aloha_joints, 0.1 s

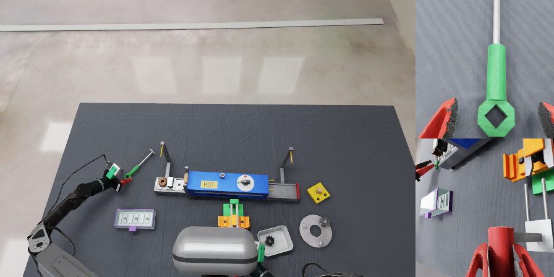R joints -33 135 -11 60 85 -74, 178 -83 146, 64 55 -54, -2 -69 -73, 18. L joints -11 119 -104 -46 21 68, 535 418 40, 57 -50 -65, -66 -75 0, 57. Camera 62 -3 1261, 48 2 -88, -1 -100 -2
[-0.198, 2.085, -1.823, -0.802, 0.373, 1.192, 0.63, -0.577, 2.349, -0.197, 1.048, 1.490, -1.295, 0.20]

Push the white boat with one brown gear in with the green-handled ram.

[-0.198, 2.085, -1.823, -0.802, 0.373, 1.192, 0.62, -0.577, 2.349, -0.197, 1.048, 1.490, -1.295, 0.00]
